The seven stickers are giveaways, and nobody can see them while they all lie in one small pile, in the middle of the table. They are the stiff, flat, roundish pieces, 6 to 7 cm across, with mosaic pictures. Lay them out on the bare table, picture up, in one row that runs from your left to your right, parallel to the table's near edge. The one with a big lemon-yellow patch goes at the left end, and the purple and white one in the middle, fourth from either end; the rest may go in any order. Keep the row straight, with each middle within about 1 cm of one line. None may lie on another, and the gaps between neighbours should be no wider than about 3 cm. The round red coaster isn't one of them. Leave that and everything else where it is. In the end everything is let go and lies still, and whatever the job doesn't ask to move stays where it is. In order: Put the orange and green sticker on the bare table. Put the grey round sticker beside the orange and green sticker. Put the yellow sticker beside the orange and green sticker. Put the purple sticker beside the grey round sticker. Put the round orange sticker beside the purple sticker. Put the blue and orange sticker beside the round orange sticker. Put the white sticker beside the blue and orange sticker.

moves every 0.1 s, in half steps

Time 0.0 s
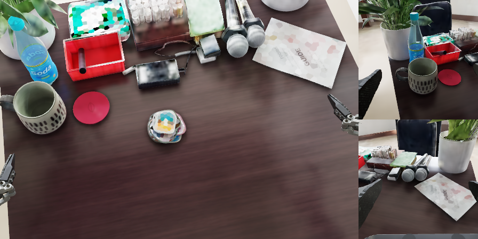C565 R577670348458528586590502543101e617676197 L414669315507529596600497494100e438678161

R486504500501492494500
R474510501502484486500
R458518501502472478500e577450533
R448524500501466474500e591438548
R442532500499462470500
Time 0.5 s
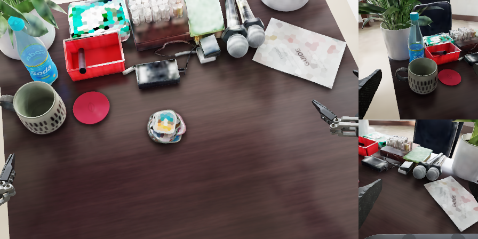C565 R567672349446534577578486561101e630667205 L414669315507529596600497494100e438678161

R438532499502460468500
R435528503502460468500
R437526503502460468500
R437526503504458468500e564416612
R437528503504458466500e557402621
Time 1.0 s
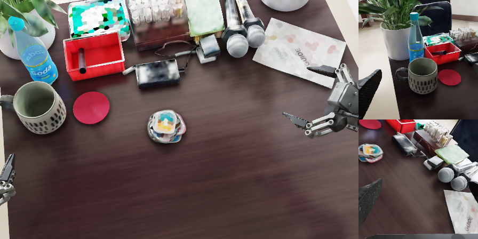C565 R550679349434550556544466583101e647650229 L414669315507529596600497494100e438678161

R437532501502460466500
R439530501502460466500
R455526503501468472500
R475522505503476476500
R455522505503470476500e454618567
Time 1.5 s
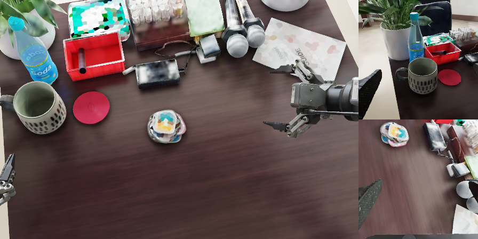C565 R538687348435567536507458591101e650634257 L414669315507529596600497494100e438678161

R433514509503462474500e435620595
R428512512505460472500
R432514513505460470500
R433520507503460470500
R433522509503460470500
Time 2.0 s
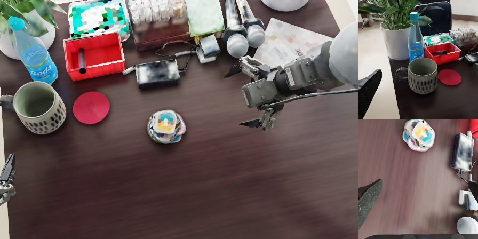C565 R522693349447583516463460584101e631652283 L414669315507529596600497494100e438678161

R435526509503460470500
R435528507504460468500e416468603
R437530507504460468500e412454599
R441532509504460466500
R441536507504460466500
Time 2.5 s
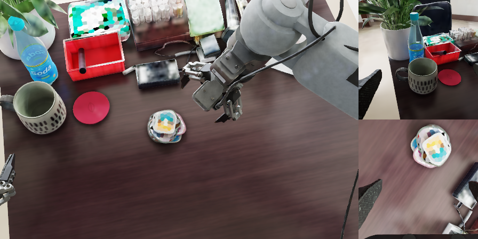C565 R505701350469595503426474561101e606647307 L414669315507529596600497494100e438678161

R439538507504460466500e393432577
R445540510504460466500e390416570
R450540513506464468500
R456544511505468470500
R469542507502476478500e411458522
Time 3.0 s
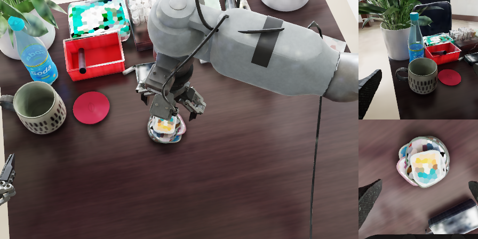C565 R490711350494600499405494531101e580634321 L414669315507529596600497494100e438678161

R479538508502484484500e434464515
R495528511501494490500
R498520504
R502510502e494480503
R502506500e496480504
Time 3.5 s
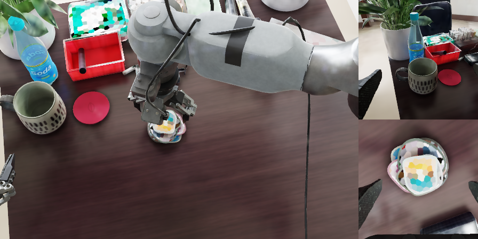C565 R489716351499600499404499527101e572629323 L414669315507529596600497494100e438678161

R506500505
hold
hold
hold
R500506500500496498460
R502512498502494500460
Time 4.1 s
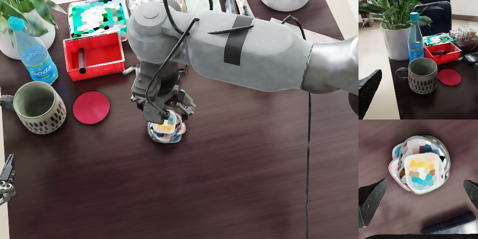C565 R489717351500600500403500525082e572627323 L414669315507529596600497494100e438678161

R502518498502494500467e498476504
R505522494500496500486e496468504
R508516501
R504510500
R500510498
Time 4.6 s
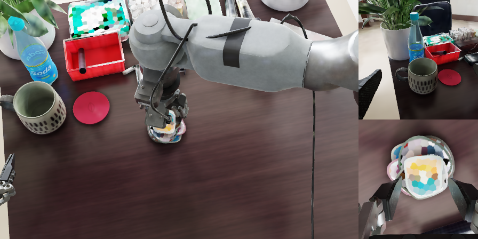C565 R489720351499600501403499524058e571623323 L414669315507529596600497494100e438678161

R500510498e490476503
R500512498e488470503
R506508505
R504506502
R502504498
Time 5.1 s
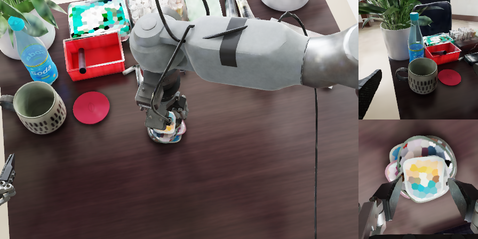C565 R489722351500600501403499523058e570620324 L414669315507529596600497494100e438678161

Re494486501
Re494486501
R502500502500498498482
R498500500498498500482
R498502498500500500488
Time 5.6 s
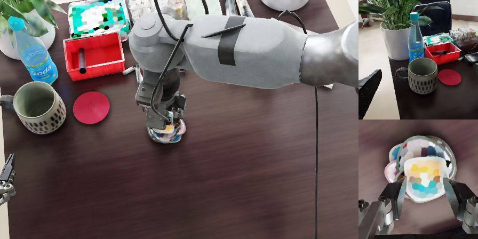C565 R489722351500600500403500523047e569619324 L414669315507529596600497494100e438678161

R500502498500500500494
R500500498500498500494
R502500500500500500494
R502500500500500500504
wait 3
R501486494
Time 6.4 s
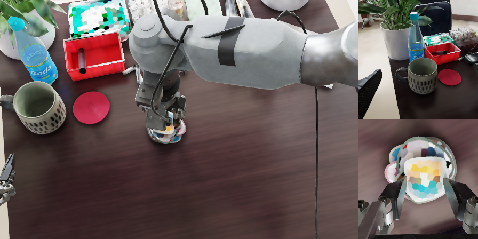C565 R489722350500600500403500523047e569618324 L414669315507529596600497494100e438678161

R501472490
R500464468500502500500
R496464447500504500500
R495480417500504500500e514468500
R497494399500506500500e512472499
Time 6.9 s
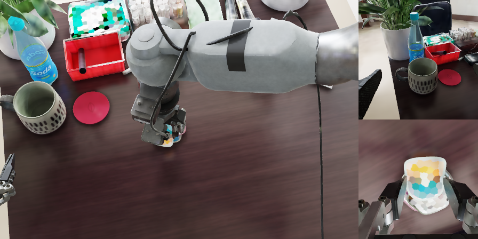C565 R489716338500600500404500528047e572614324 L414669315507529596600497494100e438678161

R503516404
R502530414500502500500
R502540442
R502544460
R500532484
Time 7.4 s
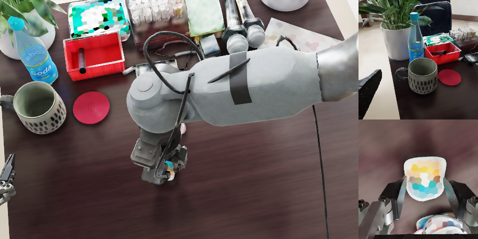C565 R490724322500600500404500530047e573615324 L414669315507529596600497494100e438678161

R499520492
R498508500
R498504502
hold
hold
hold
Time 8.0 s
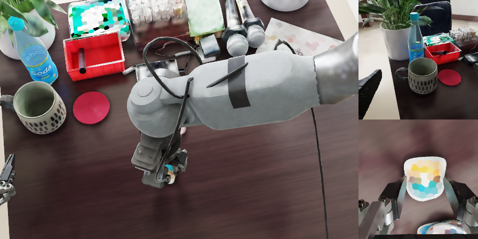C565 R490726322500600500404500529047e573617324 L414669315507529596600497494100e438678161

R498500500500500500514
R498500500500500500509
R498500500500500500506
hold
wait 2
R501480508
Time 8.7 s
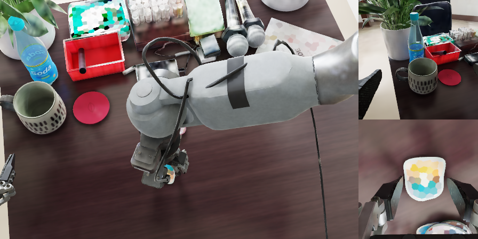C565 R490726322500600500404500529056e573616324 L414669315507529596600497494100e438678161

R500462516
R498454550500496500528
R499456578500494500528
R501474603502492500520
R500488611502490502505
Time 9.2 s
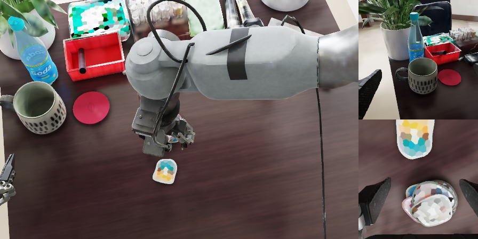C565 R489717337500600500402500522084e572613324 L414669315507529596600497494100e438678161

R503506597502494500500
R505516581500496498500
R503524545
R505522527
R503514508e494496499
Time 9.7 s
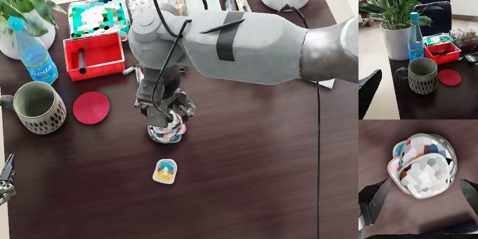C565 R490721351500600500402500519084e568615324 L414669315507529596600497494100e438678161

R502506502e496490500
hold
hold
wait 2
R500504500500500502495
R500510498500500500495
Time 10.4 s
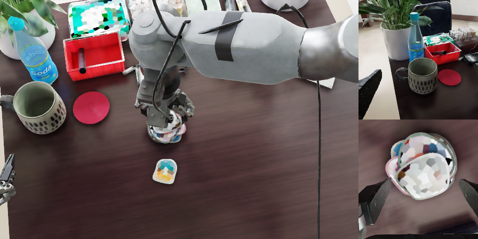C565 R490722351500600500402500519082e567614324 L414669315507529596600497494100e438678161

R502512498
R502514498
R502510500
R502508500
R500504500
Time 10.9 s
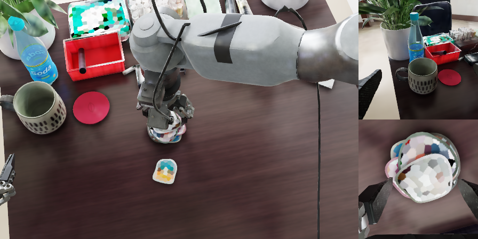C565 R490724351500600500402500519079e567615324 L414669315507529596600497494100e438678161

R500504498
R500504498500498500482
R500504498500498500482
R500502498500500500487
R500502498500500500493
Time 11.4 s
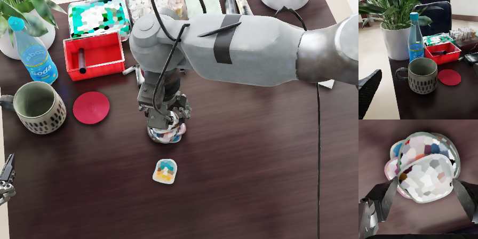C565 R490724351500600500402500519068e568615324 L414669315507529596600497494100e438678161

R500502498500500500493
R500500498500500500493
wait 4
R505486494
R507472491
R521462474500502500490
R533458459502506502490
R550472431500508500504
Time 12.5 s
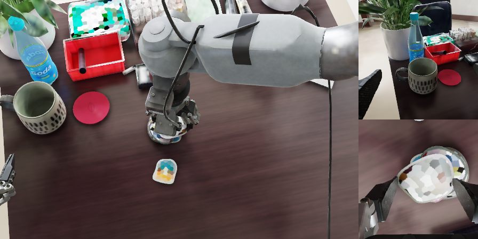C565 R496718344500600500403500522068e575611323 L414669315507529596600497494100e438678161

R560486414500508500500
R556508414500506500490
R553524425500506500490
R536534448500502500504
R526540467
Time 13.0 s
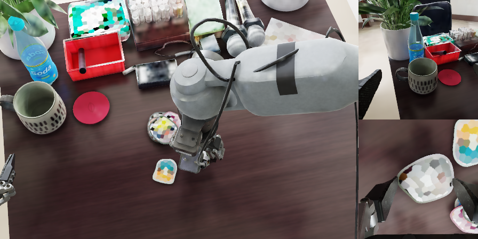C565 R507723327500600500404500527068e589611321 L414669315507529596600497494100e438678161

R512530485500500500490
R507518495
R502506504500500500504
R502502504e496492502
R501500506500502500490
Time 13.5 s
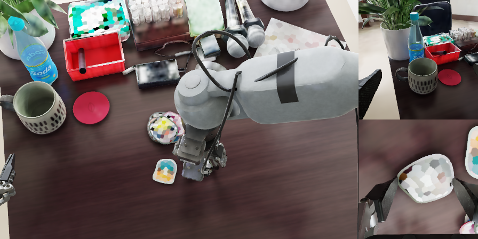C565 R509727325500600499404500527068e589612321 L414669315507529596600497494100e438678161

R499498506
R499496508502500500504
R499496506
R500496504502500500490
hold
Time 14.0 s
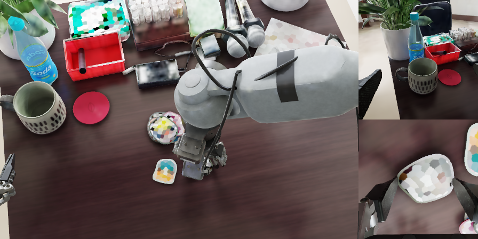C565 R509726326500600500404500528068e589612321 L414669315507529596600497494100e438678161

R500500502500500500504
hold
R500500500500500500490
hold
R500500500500500500504
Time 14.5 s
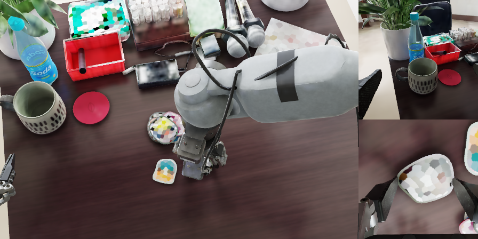C565 R509726326500600500404500528068e589611321 L414669315507529596600497494100e438678161

R500500500500500500514
R500500500500500500509
R500500500500500500505
hold
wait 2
R493482505
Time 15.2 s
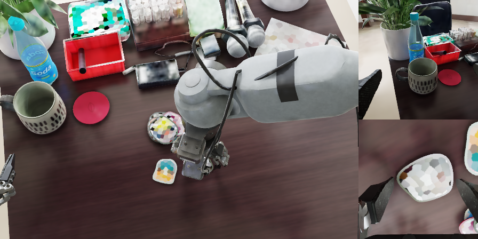C565 R509726326500600500404500528077e588611321 L414669315507529596600497494100e438678161

R489464511
R466456534500510500508
R448460553500518500508
R432476571502526500506
R425490578502530500500
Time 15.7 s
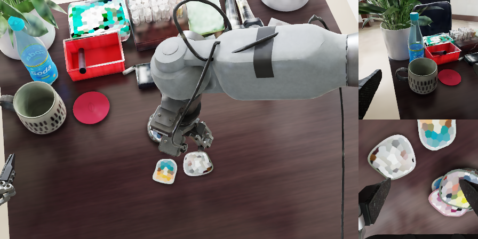C565 R497718337500600500408500540084e580609323 L414669315507529596600497494100e438678161

R436508565500526500500
R452520553500522500500
R474524533500514500500
R486522517498506500500
R494514503
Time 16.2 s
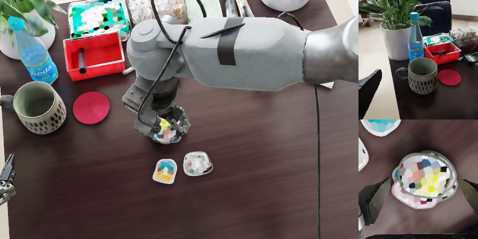C565 R488722346500600500414500551084e569614324 L414669315507529596600497494100e438678161

R498506500
hold
hold
R500506496500494500495
R500512496502486498495
R500514498502490498500
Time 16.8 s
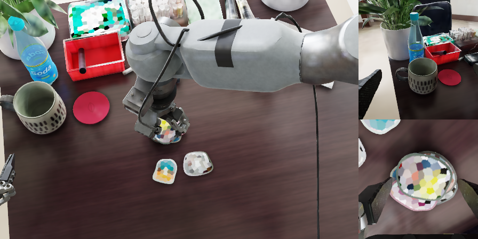C565 R488723346501600501412500547080e568614324 L414669315507529596600497494100e438678161

R498512496
R502508500
R502504502
hold
hold
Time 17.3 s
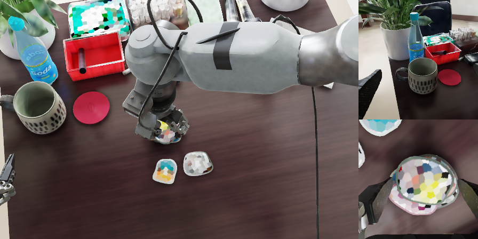C565 R488724346501600501411500546080e567615324 L414669315507529596600497494100e438678161

R500502500502500500482
R500502500502500500482
R500502498500500500487
R500500500500500500493
R502500500500500500493
R502500500500500500493
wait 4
R497486494
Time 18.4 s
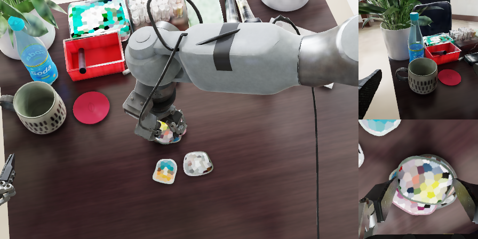C565 R488724346501600501411500546069e567615324 L414669315507529596600497494100e438678161

R493470489
R476460465500496500490
R462458447500492502490
R445474417498482502490
R436486402498478502490
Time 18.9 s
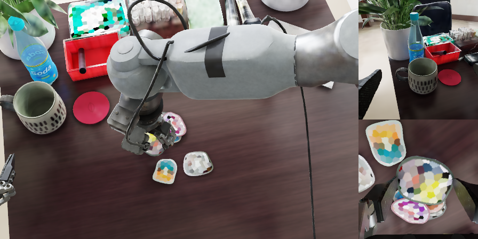C565 R480718333501600501408500539069e564612324 L414669315507529596600497494100e438678161

R440508403498480502490
R447522416498484502490
R464536440498492500490
R476542459
R490534483
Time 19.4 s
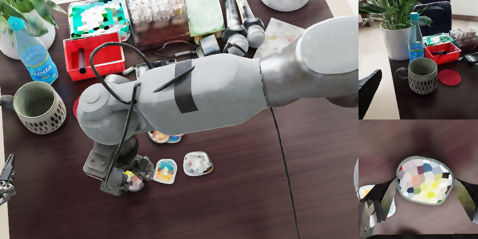C565 R471724317500600499405500531069e554616323 L414669315507529596600497494100e438678161

R496522496
R498508502e502518500
Re502516500
R496500498
hold
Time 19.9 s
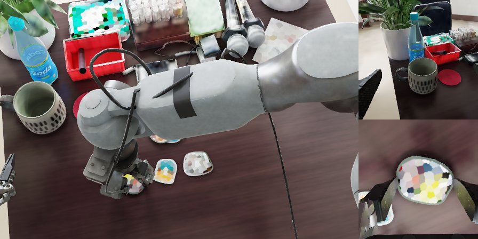C565 R470726317500600500405500530069e554619323 L414669315507529596600497494100e438678161

hold
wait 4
R500500500500498500514
R500500500500498500509
R500500500500500500506
hold
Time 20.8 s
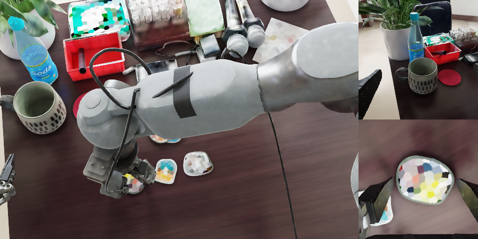C565 R470726317500600500405500530078e554618323 L414669315507529596600497494100e438678161

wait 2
R505482507
R509464513
R524454539502508500506
R540458559502516500506
R559472583500528500505
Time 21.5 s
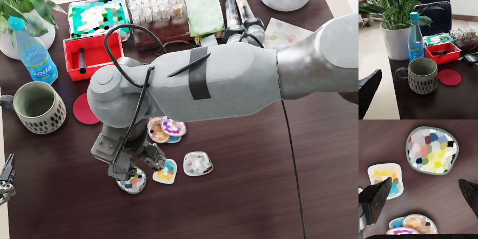C565 R477719325500600500407500538082e561615323 L414669315507529596600497494100e438678161

R568482596500534502500
R570496598500536500500
R562506589500534500500
R549516570500528500500
R542524557500522500500
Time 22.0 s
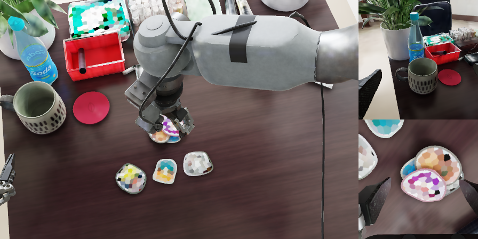C565 R492719347500600500421500561083e573615324 L414669315507529596600497494100e438678161

R525524533500510500500
R512522515
R504514504
R502506502
hold
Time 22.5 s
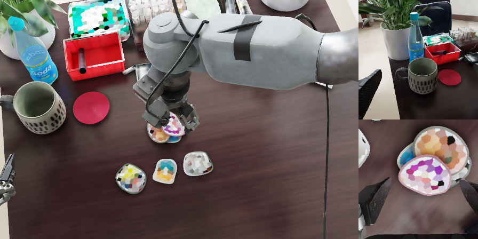C565 R494723350500600500423500564083e575617324 L414669315507529596600497494100e438678161

hold
R500506502497506510495
R500512502494508519495
R504514498494506513500
R499514494
R491508493
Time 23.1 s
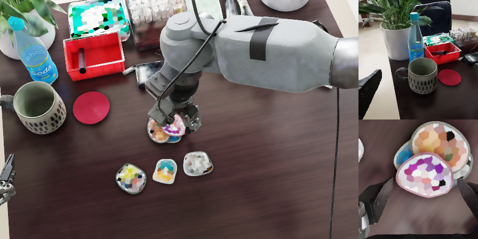C565 R494725350492600497426496567079e580620323 L414669315507529596600497494100e438678161

R496504496
hold
hold
R498500500500500500482
R498500500500500500482
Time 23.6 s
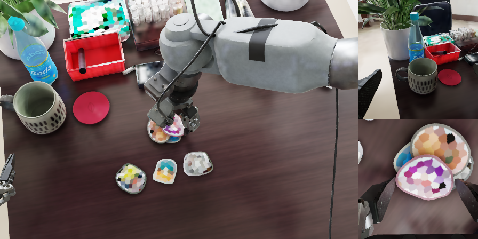C565 R494726350492600497426496567071e580620323 L414669315507529596600497494100e438678161

R498500500500500500487
R498500498500500500493
R498500498500500500493
R500500500500500500493
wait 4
R504486496
R509474495
R528464485500498498490
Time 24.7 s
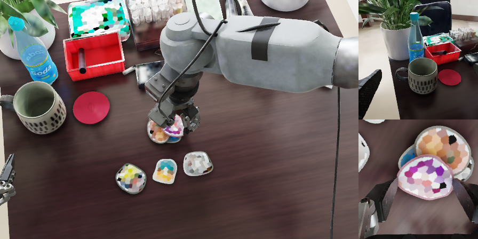C565 R495723349492600497425496566068e582619322 L414669315507529596600497494100e438678161

R545460477502494498490
R566468463502486496504
R584476453503482492500
R593490444503480490490
R593500442503478492490
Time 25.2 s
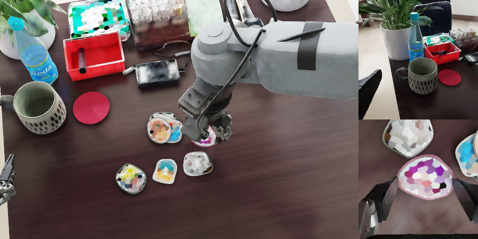C565 R514718339497600499417498556068e597612319 L414669315507529596600497494100e438678161

R582516447503482494504
R569526457503488494500
R544532469500494496490
R526536481
R515528492500500500504
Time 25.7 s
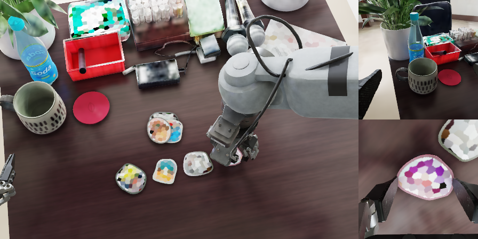C565 R526725331500600500413500550068e606612315 L414669315507529596600497494100e438678161

R509520495
R502508500500500500490
R504502500
R504500502500500500504
hold
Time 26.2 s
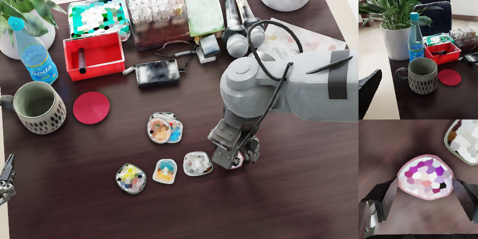C565 R527726330500600500413500550068e607613314 L414669315507529596600497494100e438678161

R502500502500500500490
hold
R502500502500500500504
R502500502500500500514
R502500502500500500509
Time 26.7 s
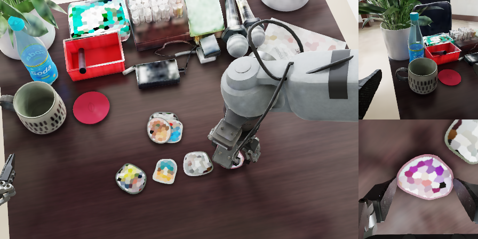C565 R527726331500600500413500550073e607613314 L414669315507529596600497494100e438678161

R500500500500500500506
hold
hold
hold
R492482503
R481464508
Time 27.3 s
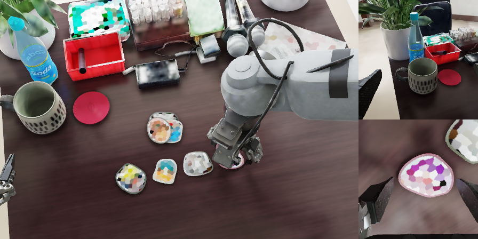C565 R527725331500600499413501550077e605613315 L414669315507529596600497494100e438678161

R447454522502504500505
R422458532502508500505
R395472541502512502500
R382482551502516502500
R382498549500516500500
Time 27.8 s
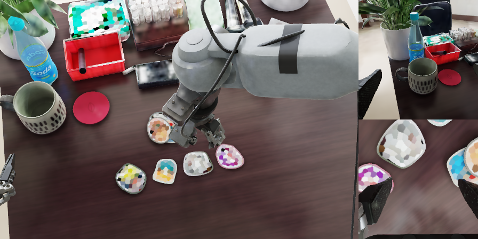C565 R504717340500600500418500558081e588612321 L414669315507529596600497494100e438678161

R390508546500516500500
R413518537500514500500
R432522529498510500500
R460522518498506500500
R479520512
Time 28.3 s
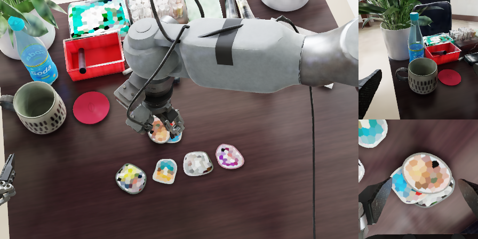C565 R486722347500600500423500564081e568617324 L414669315507529596600497494100e438678161

R492512503e488498501
R496506500e492492499
hold
hold
R496498500
R496498500
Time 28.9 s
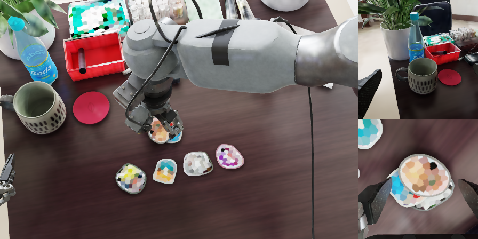C565 R486723347500600500423500564081e567617324 L414669315507529596600497494100e438678161

hold
hold
hold
R500496500500486500486
R500494500500472500486
R502496502500462498490
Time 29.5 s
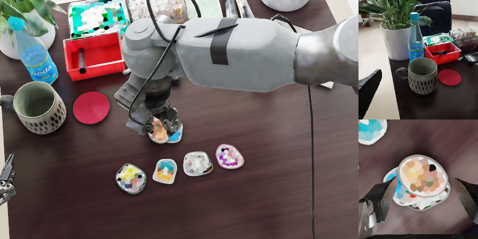C565 R485722347500600499415500553069e566616324 L414669315507529596600497494100e438678161

R504498502500458498500
R504500502500458498500
R504502504500458498500
R502504502500458498500
R504504502502460498500
